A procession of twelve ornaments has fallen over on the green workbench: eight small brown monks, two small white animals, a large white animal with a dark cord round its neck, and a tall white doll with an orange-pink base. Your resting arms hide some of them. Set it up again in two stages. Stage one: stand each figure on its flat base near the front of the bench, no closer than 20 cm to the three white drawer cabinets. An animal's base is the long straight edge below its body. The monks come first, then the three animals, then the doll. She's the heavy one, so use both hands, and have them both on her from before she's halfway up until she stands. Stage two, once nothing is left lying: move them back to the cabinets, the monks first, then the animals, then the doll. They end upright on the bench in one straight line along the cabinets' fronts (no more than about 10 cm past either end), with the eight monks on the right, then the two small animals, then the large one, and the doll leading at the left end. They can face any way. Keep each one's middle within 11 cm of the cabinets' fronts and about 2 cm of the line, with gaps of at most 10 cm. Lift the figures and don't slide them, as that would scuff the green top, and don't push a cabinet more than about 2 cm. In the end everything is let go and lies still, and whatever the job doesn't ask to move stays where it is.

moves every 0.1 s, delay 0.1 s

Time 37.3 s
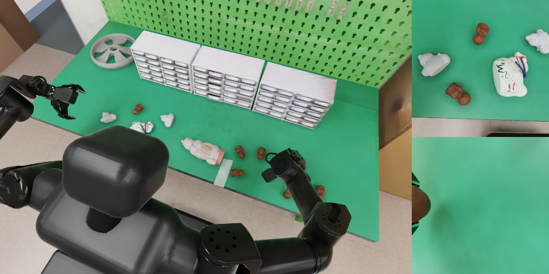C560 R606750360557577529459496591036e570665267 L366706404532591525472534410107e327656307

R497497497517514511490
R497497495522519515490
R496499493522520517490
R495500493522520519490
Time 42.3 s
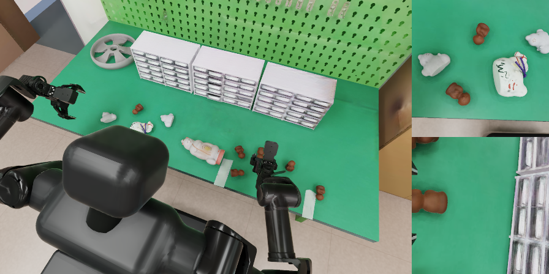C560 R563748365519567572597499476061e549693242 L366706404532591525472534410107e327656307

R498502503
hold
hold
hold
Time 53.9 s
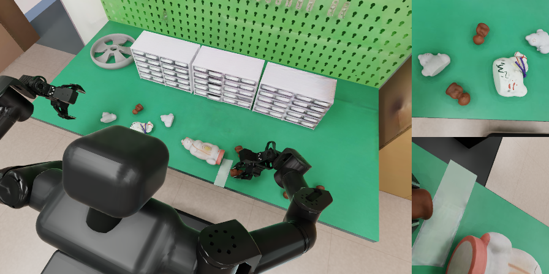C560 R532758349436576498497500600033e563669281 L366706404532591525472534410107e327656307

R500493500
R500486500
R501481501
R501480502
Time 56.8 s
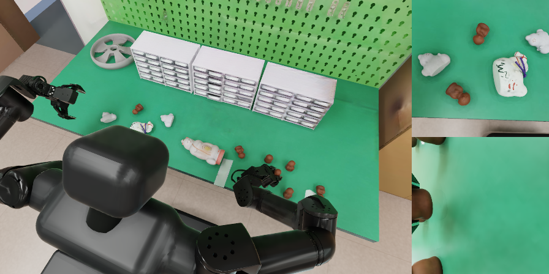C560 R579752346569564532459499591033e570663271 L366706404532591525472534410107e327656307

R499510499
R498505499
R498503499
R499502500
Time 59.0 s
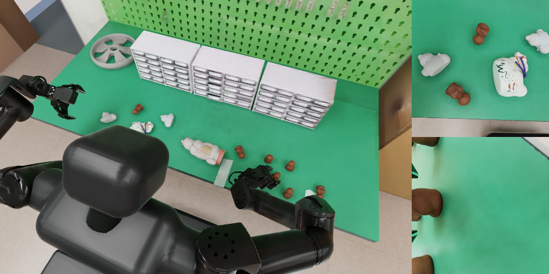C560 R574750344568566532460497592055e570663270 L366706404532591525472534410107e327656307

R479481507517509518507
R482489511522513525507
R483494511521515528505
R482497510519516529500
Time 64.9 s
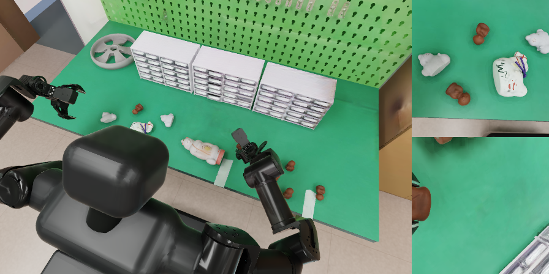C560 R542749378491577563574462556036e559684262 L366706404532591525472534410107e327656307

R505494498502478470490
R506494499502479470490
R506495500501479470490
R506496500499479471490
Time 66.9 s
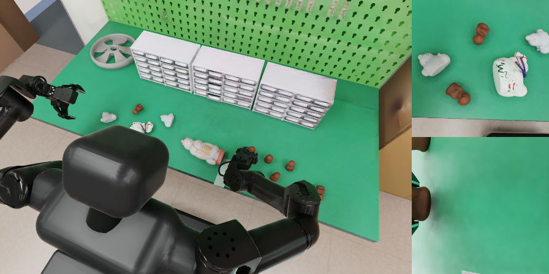C560 R553755376544565562419500558036e564668282 L366706404532591525472534410107e327656307

hold
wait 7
R500500500500500500521
R500500500500500500521
R500500500500500500517
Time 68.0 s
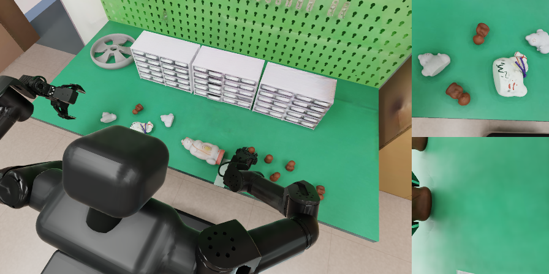C560 R553755376544565562419500558051e564668282 L366706404532591525472534410107e327656307

R500500500500500500505
hold
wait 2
R497493496
R494486491
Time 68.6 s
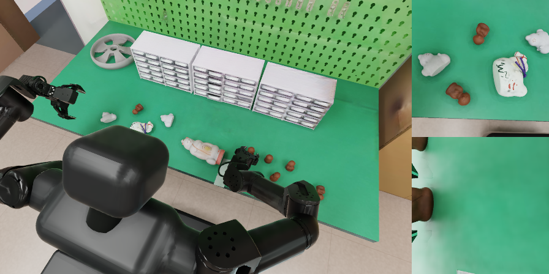C560 R552755375544565562419500558055e565667280 L366706404532591525472534410107e327656307

R499475485
R505467480499499501500
R523464475496498502507
R539463473494497502507
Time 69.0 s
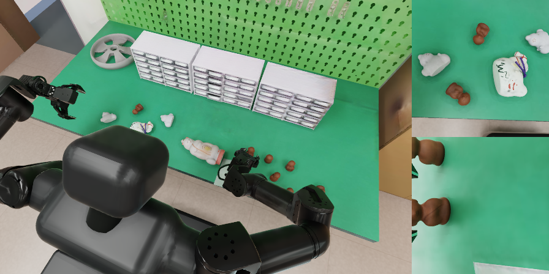C560 R552745366541568561417500555057e570659272 L366706404532591525472534410107e327656307

R552464472494497502500
R554468471494497502500
R557473469494498502500
R557477469494498503500
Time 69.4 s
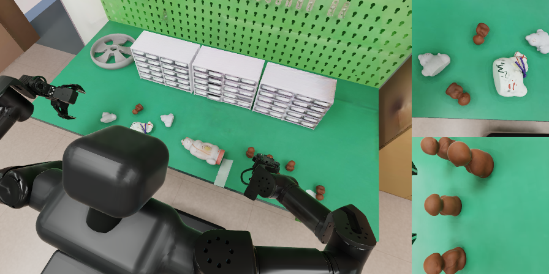C560 R571735354533576555413502550061e577647255 L366706404532591525472534410107e327656307

R558484468494497503500
R559488467494497503500
R558496465493498503500
R557501466494497503500
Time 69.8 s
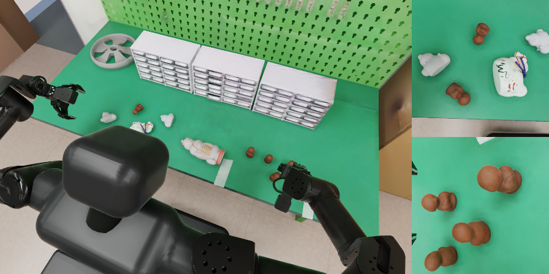C560 R593732340525584548410502543061e577640243 L366706404532591525472534410107e327656307

R555508467494497503500
R554513466493497503500
R549520469493497503500
R545527471493497503500
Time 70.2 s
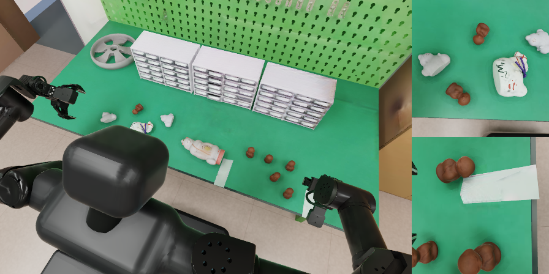C560 R614737327518589542407501537061e577640242 L366706404532591525472534410107e327656307

R528525482495498503500
R516522491497500501500
R505512500
R500505499
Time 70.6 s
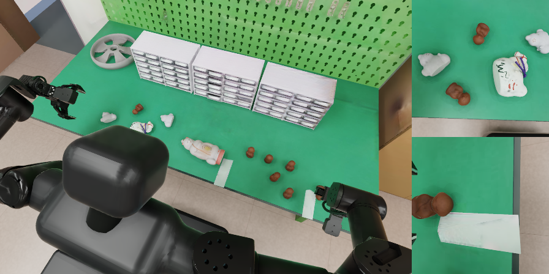C560 R623745322515591538407501535061e578643247 L366706404532591525472534410107e327656307

hold
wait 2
R500509503500497501500
R501517507500494502500
R502526510499496501500
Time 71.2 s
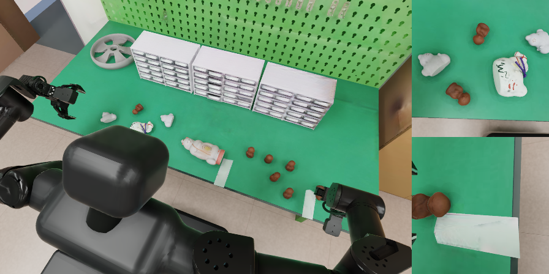C560 R623748324512591540405499531061e577645250 L366706404532591525472534410107e327656307

R503531512
R500526509
R499518504
R500509502
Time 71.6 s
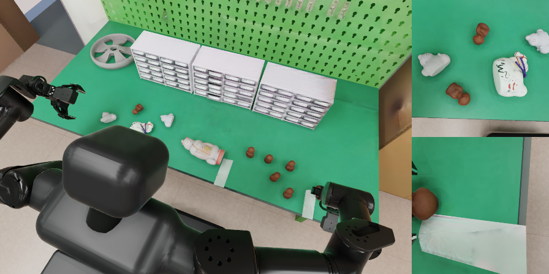C560 R624757327512591539405500530061e576650258 L366706404532591525472534410107e327656307

R499505501
R499502501500499500460
R500501500500499500460
R500500500500500500460
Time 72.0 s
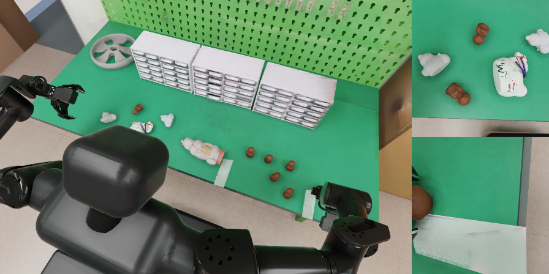C560 R624758328512591539405500530035e576651259 L366706404532591525472534410107e327656307

R500500500500500500466
R499500500500500500466
R499500500500500500466
R500493500
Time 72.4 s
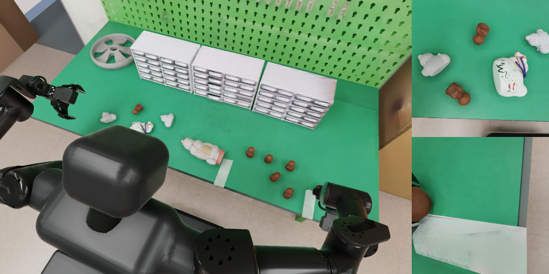C560 R624759328512591539404500530034e576651259 L366706404532591525472534410107e327656307

R501486499
R502480501
R502479503
R502486503
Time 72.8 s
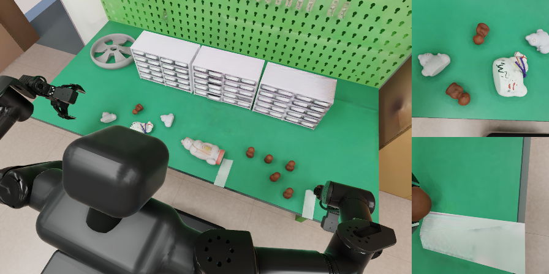C560 R623753327511592538404499530034e577648257 L366706404532591525472534410107e327656307

R502493502
R502497501
R502498501
R501498501
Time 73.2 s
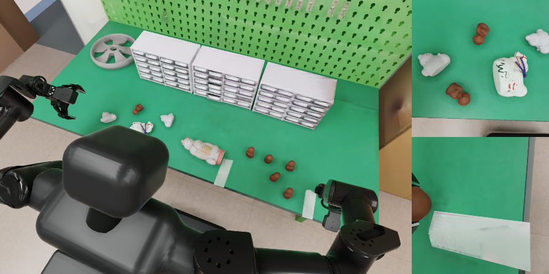C560 R624752327512591539405500530034e577647256 L366706404532591525472534410107e327656307

R501498501
hold
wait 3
R492494502502505505490
R483487504504510510490
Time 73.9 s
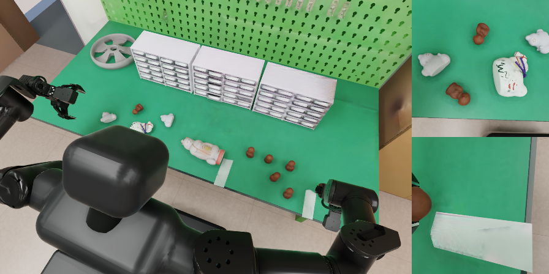C560 R623751328510591539406496533034e577647255 L366706404532591525472534410107e327656307

R472479508507517517490
R464475509509523522490
R462477509508524524490
R460482505506524526490
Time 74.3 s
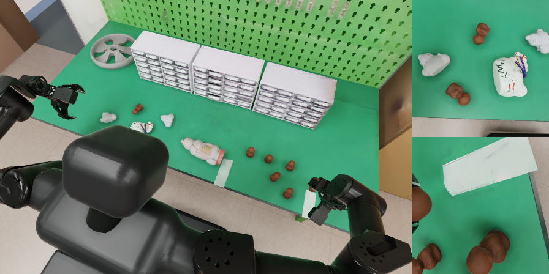C560 R608741332496587549426465557034e577644249 L366706404532591525472534410107e327656307

R459487506505523527490
R460491505504522527490
R460495505501522528490
R459498504500521529490
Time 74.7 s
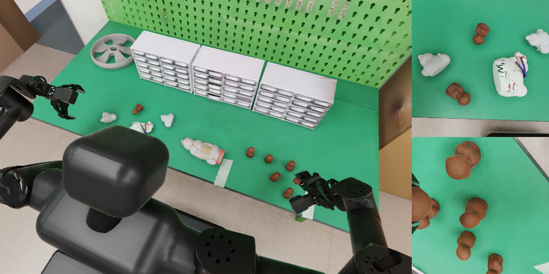C560 R591735337480578559470438572034e577644243 L366706404532591525472534410107e327656307

R458502505499520530490
R458506504497519531490
R457510504495517531490
R455513504495516531490
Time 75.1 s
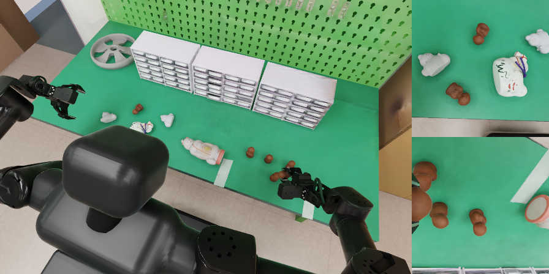C560 R575734341465566566522437574034e576647242 L366706404532591525472534410107e327656307

R454517505493515532490
R453520504492514533490
R453523505491512533490
R452526504490511534490
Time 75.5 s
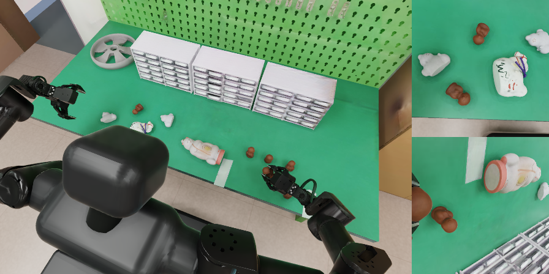C560 R558738345452552570563465569034e575654246 L366706404532591525472534410107e327656307

R457531505490509530490
R459535503491507527490
R473532500494504516490
R484529497497500507490
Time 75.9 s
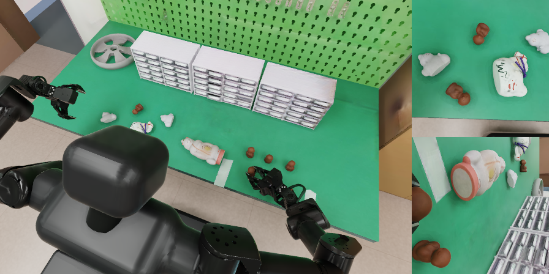C560 R544750347443541571577498563034e572665252 L366706404532591525472534410107e327656307

R495518499
R496511499
R497505499
R498502499
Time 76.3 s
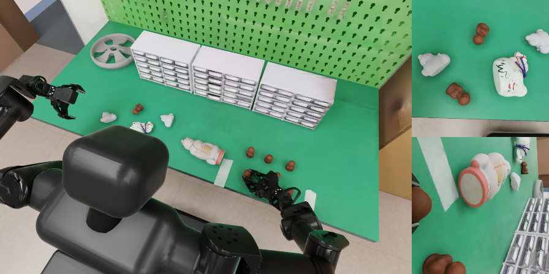C560 R543754347442540571577499563034e569670254 L366706404532591525472534410107e327656307

R498502499
R498501499
R498501499
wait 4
R500500500500500500522 L506505505499494497460
R500500500500500500522 L512509510499489495460
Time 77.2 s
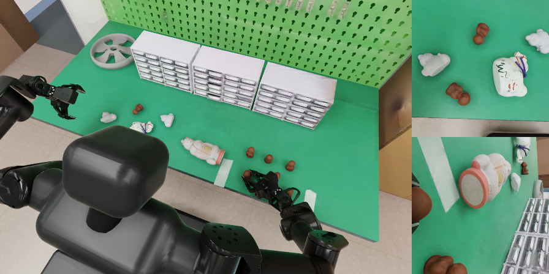C560 R543754347442540571577500563036e569670253 L367706405532591526477534409100e327656308

R504494494500500500519 L524518517498481492464
R509488488500500500506 L532525523497474488483
R517478484497506499500 L535531523495473487494
R520470483494511498500 L534532525495473487500
